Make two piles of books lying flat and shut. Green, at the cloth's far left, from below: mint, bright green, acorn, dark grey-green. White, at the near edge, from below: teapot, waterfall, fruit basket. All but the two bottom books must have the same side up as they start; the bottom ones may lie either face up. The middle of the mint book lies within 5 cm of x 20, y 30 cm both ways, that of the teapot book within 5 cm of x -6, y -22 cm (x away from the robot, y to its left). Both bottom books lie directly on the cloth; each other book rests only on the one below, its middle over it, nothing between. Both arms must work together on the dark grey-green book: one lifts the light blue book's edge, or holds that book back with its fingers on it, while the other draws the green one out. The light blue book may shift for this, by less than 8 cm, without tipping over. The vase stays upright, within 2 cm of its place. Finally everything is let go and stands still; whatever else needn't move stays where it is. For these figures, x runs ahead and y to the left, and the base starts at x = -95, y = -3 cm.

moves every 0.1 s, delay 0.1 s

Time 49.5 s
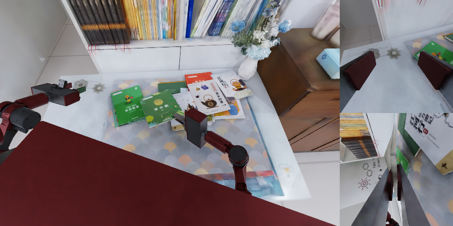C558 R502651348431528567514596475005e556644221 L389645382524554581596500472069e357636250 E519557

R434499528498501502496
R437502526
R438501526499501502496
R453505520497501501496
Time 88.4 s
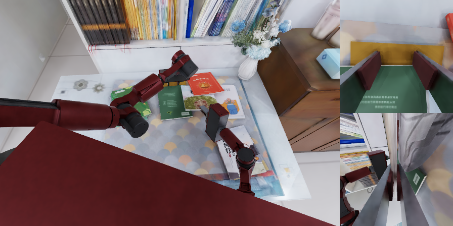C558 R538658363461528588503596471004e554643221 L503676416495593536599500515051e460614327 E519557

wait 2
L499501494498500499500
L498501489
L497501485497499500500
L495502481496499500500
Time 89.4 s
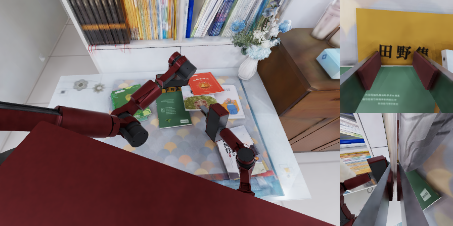C558 R538658363461528588503596471004e554643221 L500676403496596527599500516051e460620320 E519557

L494501473497499500500
L494501473
L494502472499499500500
L494502472
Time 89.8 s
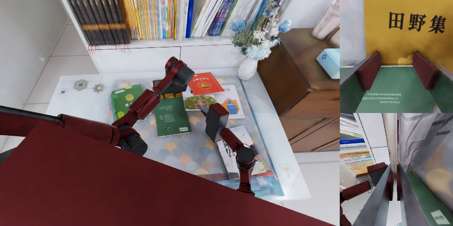C558 R538658363461528588503596471004e554643221 L498677392496597523598500518051e460626311 E519557

L495501477499499500500
L496501481
L498501490
L500501497
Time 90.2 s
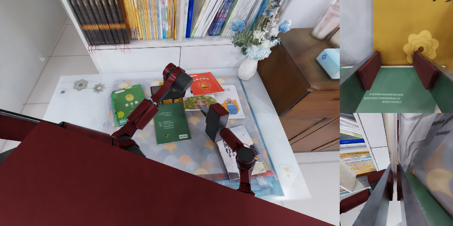C558 R538658363461528588503596471004e554643221 L496677383496597522598500519051e460630304 E519557

hold
hold
L499499493501499500500
L498499486502498500500
L498501481502497501500
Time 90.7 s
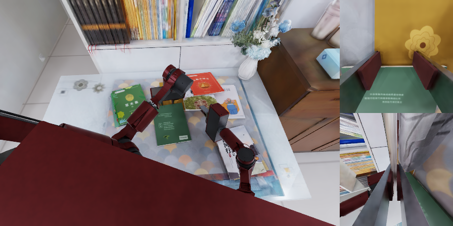C558 R538658363461528588503596471004e554643221 L496677381496597523598500520051e460632301 E519557

L499501478503496501500
L499501479502497500500
L498501480501497500500
L499502483
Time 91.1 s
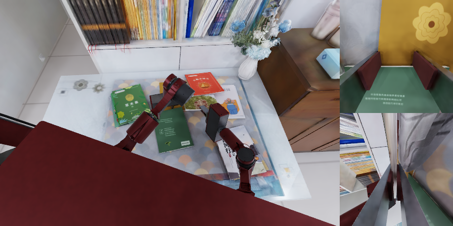C558 R538658363461528588503596471004e554643221 L495677373494596527597500524051e460635293 E519557

L501505484
L501504483498500500500
L501502481496501499500
L502500476496501499500
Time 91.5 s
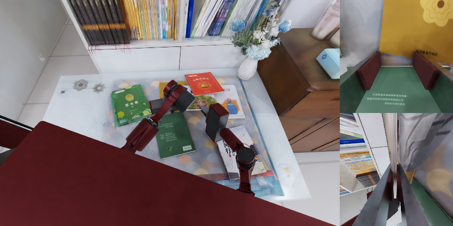C558 R538658363461528588503596471004e554643221 L495678366493596525597500525051e460636286 E519557

L503500471497501499500
L504501468
L504501469499502500500
L506501468500502501500
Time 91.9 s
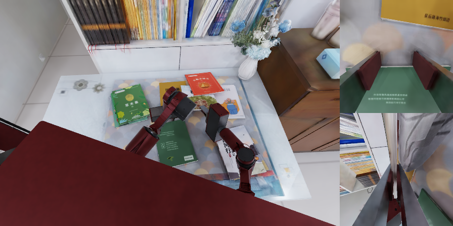C558 R538658363461528588503596471004e554643221 L496678354495597522597500524051e461638278 E519557

L507501469
L508501470502500500500
L508500469503499500500
L508500470503499501500
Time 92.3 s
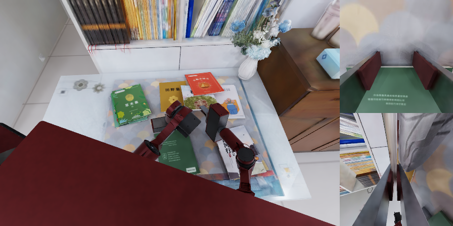C558 R538658363461528588503596471004e554643221 L499678341494597525597500524050e460639267 E519557

L508501469503499501500
L508501469503499501500
L508501470503499501500
L509501469503499501500
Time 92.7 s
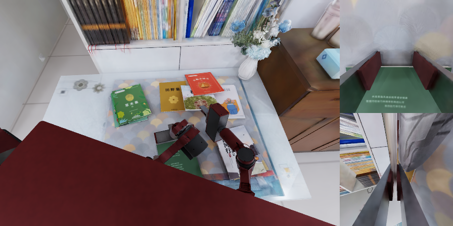C558 R538658363461528588503596471004e554643221 L503678329492595529597500525050e459639256 E519557

L508500469503499501500
L508501469502499501500
L508501469502499501500
L500500500500500500500
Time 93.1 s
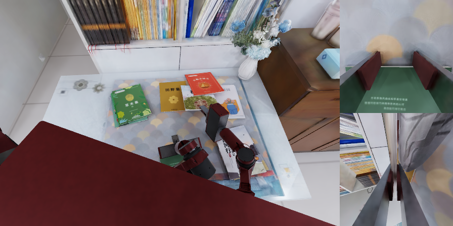C558 R538658363461528588503596471004e554643221 L507678317491594534596500527050e457638248 E519557

L500500500500500500500
L496501511
L497500509
L496501516
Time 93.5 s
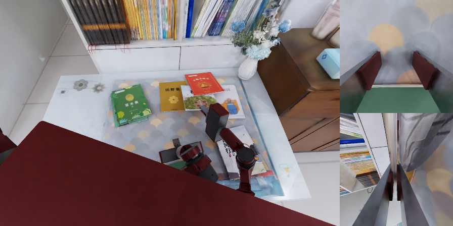C558 R538658363461528588503596471004e554643221 L507677314490594533596501527050e458638246 E519557

L498499509e500502506
L498499511e498503507
L499498503
hold
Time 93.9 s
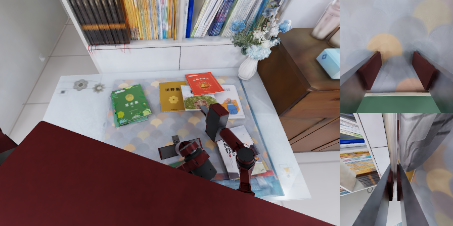C558 R538658363461528588503596471004e554643221 L507677317490594534596500528050e458638248 E519557

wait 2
L501500496500498500500
L501500492500495500500
L505500481502498500500
L509499473503501501500e500492472
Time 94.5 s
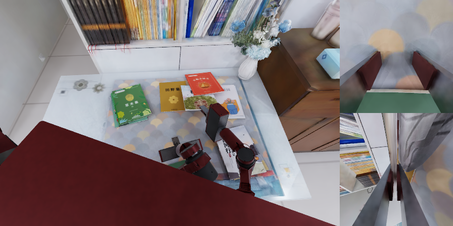C558 R538658363461528588503596471004e554643221 L507677315489593534595500531050e458637245 E519557

L509500474502502501500e502489471
L507500479502501500500
L503500489
L501500497e501497494
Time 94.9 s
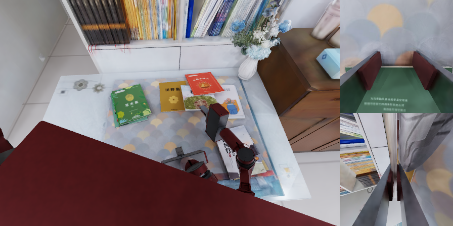C558 R538658363461528588503596471004e554643221 L510677305489592537596499529050e458635237 E519557

Le502497496
hold
hold
hold
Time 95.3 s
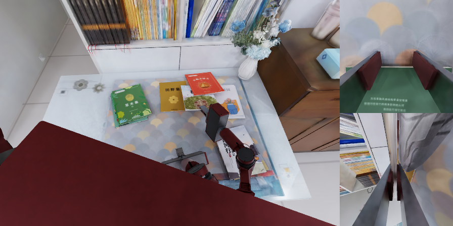C558 R538658363461528588503596471004e553642221 L510677305489592538596499529050e458634236 E519557

R494504500500503500497 L497495504501502501500
R489508500499506500497 L495490508502504501500
R486509499499507500497 L488479518505508501500
R486508499499507500497 L481471527508512501500e491504497
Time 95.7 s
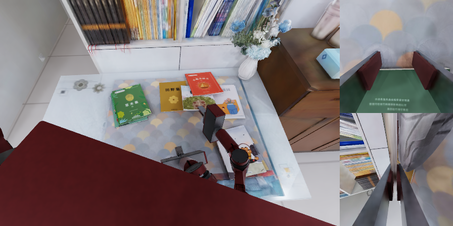C558 R535660363467529590502596471004e550641219 L508674307490591540597500524050e457635236 E519557

R492506499499504499515 L471473538508510501500e490505499
R497504500498501498515 L463478545506506500500
R500504500498499498523 L460481550507505500500
R499503500499499498518 L459483551507505500500
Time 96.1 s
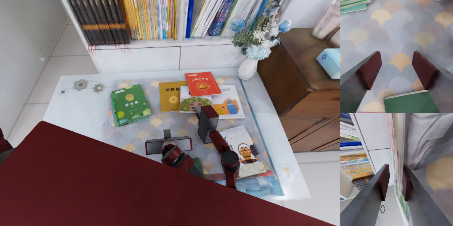C558 R532662363471531591503595469026e545638218 L495663324495586551599499511050e452639239 E519557

R500504501499500497523 L459483551506505500500e490510519
R500505501499500497519 L459483552507505500500e492508520
R500504500499500498522 L457484549507505500500
R500504500499500497518 L454485547507506500500
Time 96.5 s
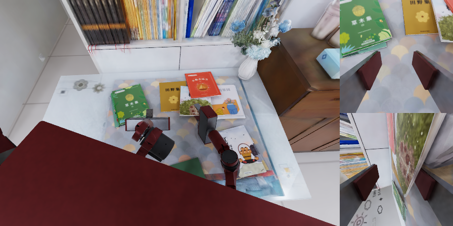C558 R532664363472533590506594467063e544638218 L477656346499581559600499502050e445645250 E519557

R500504501498499497523 L450486544507506500500
R500504501498499498518 L448486541507506500500
R500502500 L445488537507506499500
L442489533508505499500
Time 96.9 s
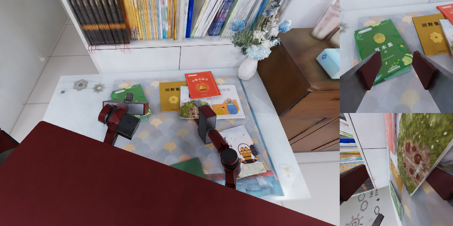C558 R532666363472536589510593466092e543637219 L456651363506575566600499493050e430651262 E519557

R502500492 L438491527508505499500
R504500486 L437493523508506499500
R506499478 L435495518508506499500
R508496472 L434496514508506499500
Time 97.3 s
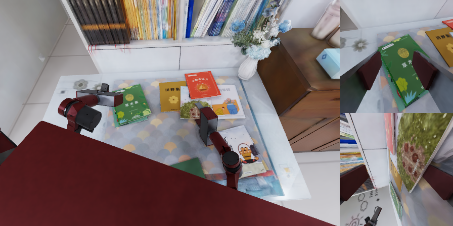C558 R534665360473536589510593466092e542637216 L430647375513566574599498484050e400652266 E519557

R508482471 L433497512507506499500
R508469472 L433498512507505500500e415464472
R507472458497495494492 L441498510506504500500e432462473
R506480443494490489492 L449498507505504499500
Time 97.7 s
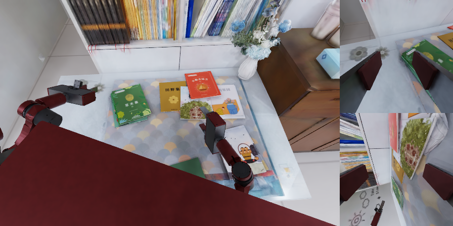C558 R537655347471536589512593466090e539635205 L402646381521557580597498476050e364641257 E519557

R506489434491486486486 L465499505504503500500
R505495429490484484488 L479500503502502500500
R506498428490484483486 L491500501
R506498428490484483488 L497500500
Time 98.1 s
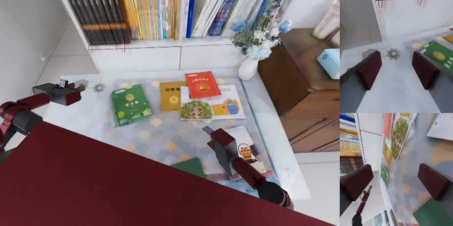C558 R539650319464554576539583460072e539635193 L389645383524553582596499472050e349631251 E519557

R505502429492486487486
R505506429493488491489
R505513429498494504493
R505518431504499515500
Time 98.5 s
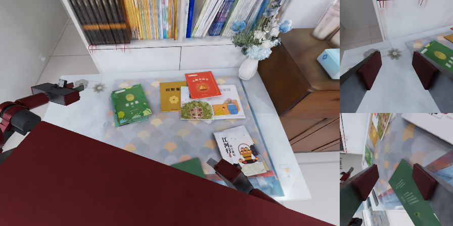C558 R541651289459566563558572462055e548634174 L389645383524553582596499472050e348630250 E519557

R505524429504501519495
R505526429503501519500
R505527438503501518500
R504527448503502517500
